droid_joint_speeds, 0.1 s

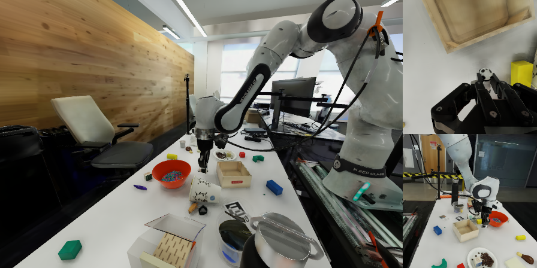R joints -10 31 14 -118 -12 148 13, 583 50 46, -2 2 -100, 0 100 2, 23. Camera 443 584 428, 27 -90 -34, -96 -29 2

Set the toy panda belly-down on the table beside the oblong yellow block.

[0.02, 0.04, -0.02, 0.00, -0.01, 0.04, 0.01, 1.00]
